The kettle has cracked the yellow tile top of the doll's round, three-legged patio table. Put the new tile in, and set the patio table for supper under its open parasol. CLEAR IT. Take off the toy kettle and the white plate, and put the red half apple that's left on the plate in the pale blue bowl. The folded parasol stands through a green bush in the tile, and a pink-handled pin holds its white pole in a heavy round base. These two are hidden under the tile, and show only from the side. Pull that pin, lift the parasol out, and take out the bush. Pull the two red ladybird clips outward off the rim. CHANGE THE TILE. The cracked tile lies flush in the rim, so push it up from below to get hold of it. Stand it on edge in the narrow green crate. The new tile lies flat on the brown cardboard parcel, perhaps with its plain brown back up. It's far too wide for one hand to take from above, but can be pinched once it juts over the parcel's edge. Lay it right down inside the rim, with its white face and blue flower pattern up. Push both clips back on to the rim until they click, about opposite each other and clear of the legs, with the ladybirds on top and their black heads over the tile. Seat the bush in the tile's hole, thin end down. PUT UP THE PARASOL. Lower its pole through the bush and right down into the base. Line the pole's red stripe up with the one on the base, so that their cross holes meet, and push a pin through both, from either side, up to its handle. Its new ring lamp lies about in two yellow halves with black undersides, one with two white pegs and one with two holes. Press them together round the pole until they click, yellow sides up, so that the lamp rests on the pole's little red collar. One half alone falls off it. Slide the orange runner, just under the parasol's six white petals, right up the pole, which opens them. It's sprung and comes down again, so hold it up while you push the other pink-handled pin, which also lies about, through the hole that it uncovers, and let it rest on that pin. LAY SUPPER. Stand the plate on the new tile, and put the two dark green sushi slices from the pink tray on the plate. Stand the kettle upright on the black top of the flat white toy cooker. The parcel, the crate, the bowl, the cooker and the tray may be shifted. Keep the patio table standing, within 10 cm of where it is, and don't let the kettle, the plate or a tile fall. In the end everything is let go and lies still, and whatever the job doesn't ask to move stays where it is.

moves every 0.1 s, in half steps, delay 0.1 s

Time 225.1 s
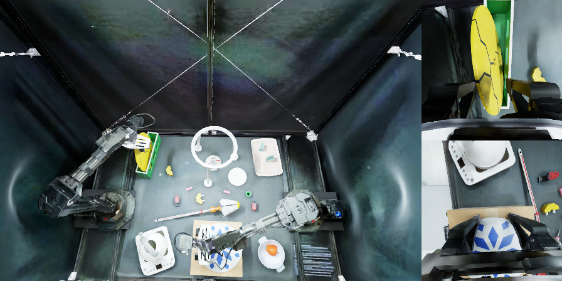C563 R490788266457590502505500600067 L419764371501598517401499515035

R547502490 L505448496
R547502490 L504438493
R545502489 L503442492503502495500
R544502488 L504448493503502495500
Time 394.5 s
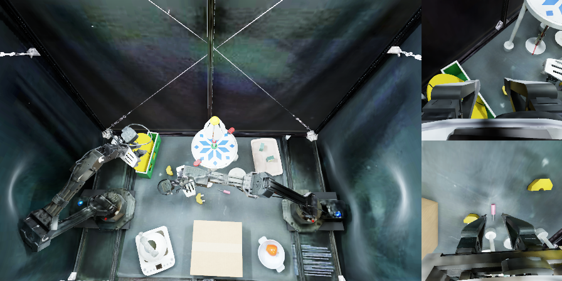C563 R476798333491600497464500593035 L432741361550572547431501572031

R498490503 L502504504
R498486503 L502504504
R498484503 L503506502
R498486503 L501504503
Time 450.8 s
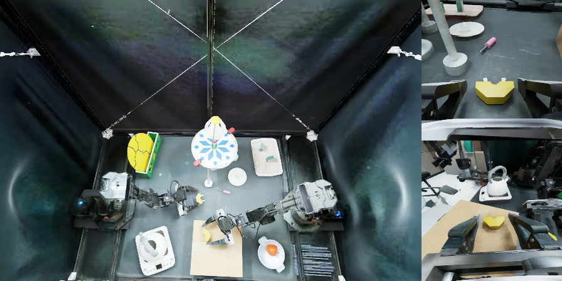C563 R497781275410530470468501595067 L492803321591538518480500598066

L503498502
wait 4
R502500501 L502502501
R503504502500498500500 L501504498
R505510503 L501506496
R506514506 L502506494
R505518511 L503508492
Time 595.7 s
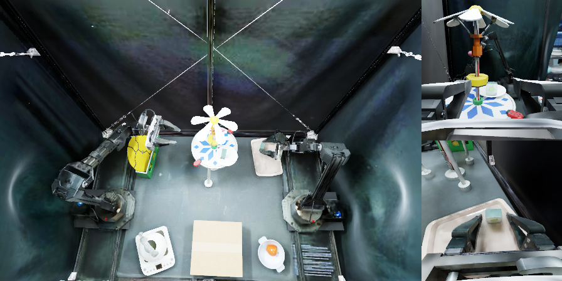C563 R576805392415547525529501596058 L472721367598492481519501598054

R495502497
R497500498
R496498495
R495496497
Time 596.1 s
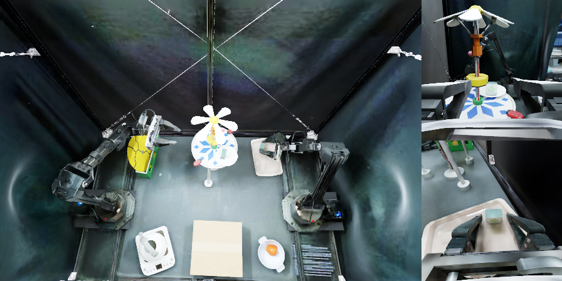C563 R576806393415546525529501596058 L472721367598492481519501598054

R497496498
R496498495
R496498495
R496498495
R496498495
R497496493
R499496494
R498496496
R497496493
R499496494
R497496493
R496496495
R497496493
R497496493
R499496497
R496496495
R499498494
R498496496
R498496496
R498496496
R499498494
R498496496500500500460
R499498494500500500460
R496496495500500500460
R499496494500500500466
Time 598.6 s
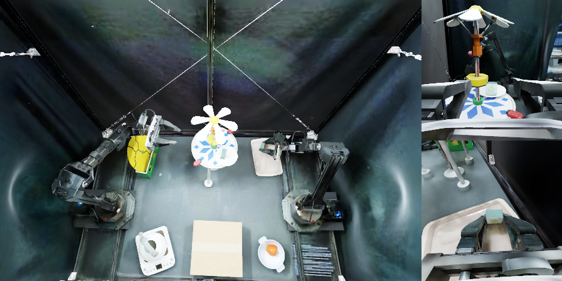C563 R576806393415547525529501596035 L472721367598492481519501598054

R499496494500500500466
R499496494499500502466
R498494496
R499496494
R498496496
R499496494
R499496494
R499496494
R499492494
R499486494
R499470494
R496458492
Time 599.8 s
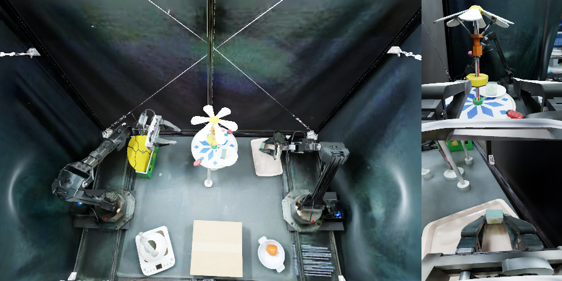C563 R576805393415546525529501596035 L472721367598492481519501598054

R486438486500496500490
R477424477
R462408463500492500490
R452402453500492500490
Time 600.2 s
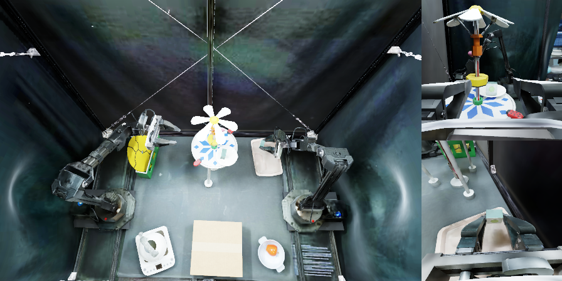C563 R573794391415546524528501596035 L472721367598492481519501598054

R442396442500492500490
R441396437501492498490
R442396432501492498490
R443398434500494500490
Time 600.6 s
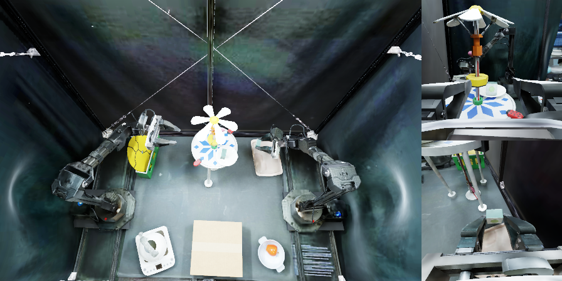C563 R563776383414547520524501597035 L472721367598492481519501598054

R446398430
R447402429
R443408426501498498490
R439410429
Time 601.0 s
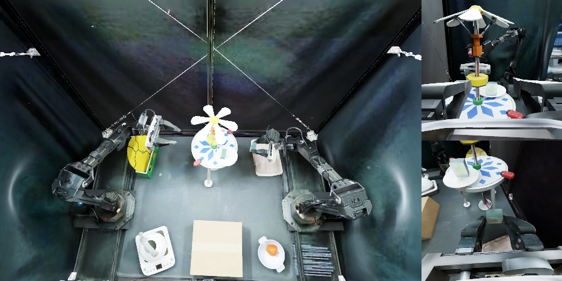C563 R553758370414547518522502598035 L472721367598492481519501598054

R440424439504496501490
R442440450
R452456463
R448466473
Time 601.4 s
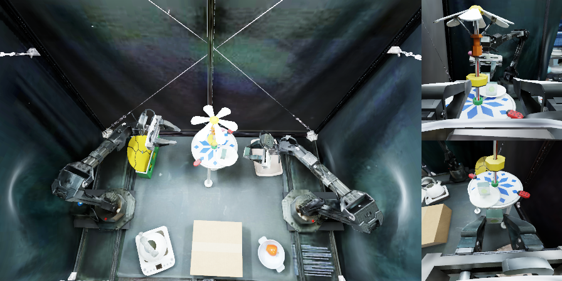C563 R543747358413547517520502598035 L472721367598492481519501598054

R447476479
R456482487502500501490
R461492501
R466498511
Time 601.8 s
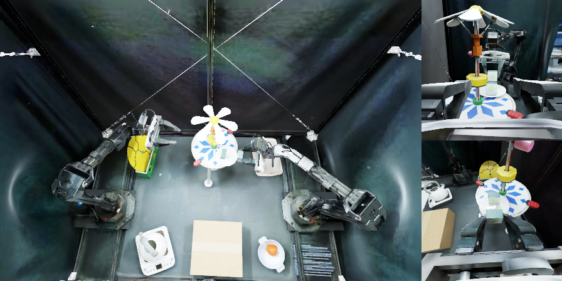C563 R535743354413547516519500598035 L472721367598492481519501598054

R466500511
R474498509
R479496510
R481498511
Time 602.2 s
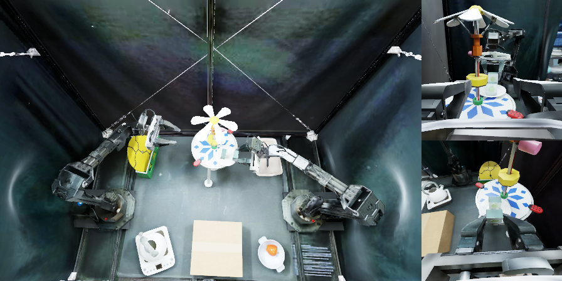C563 R530744354413547516518500598035 L472721367598492481519501598054

R479498510
R477498509
R483496508
R484496509
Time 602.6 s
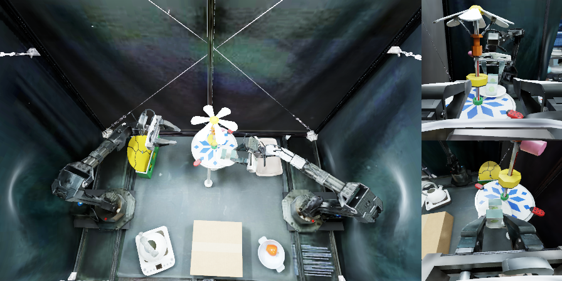C563 R528745355413547516518500598035 L472721367598492481519501598054

R484494509
R487494508
R491494506
R494492506
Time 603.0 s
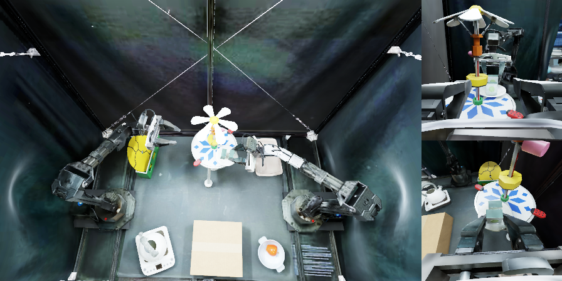C563 R526745355413547516518500598035 L472721367598492481519501598054

R496494507
R494494506
R496494507
R494494506
R496494507
R494494506
R495496504
R496494507
R496494507
R494494506
R494494506
R495496504
R496494507
R496494507
R496494507
R496496507
R496494507
R496496507
R496494507
R496494507
R496494507
R496494507
R496496507
R495500504
R496506502
R495510504
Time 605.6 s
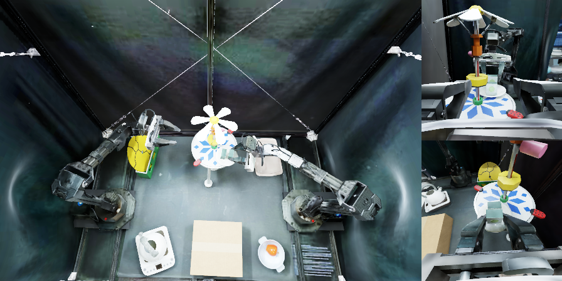C563 R526745356413547517519500598035 L472721367598492481519501598054

R497514501
R499520502
R501520498
R501520496
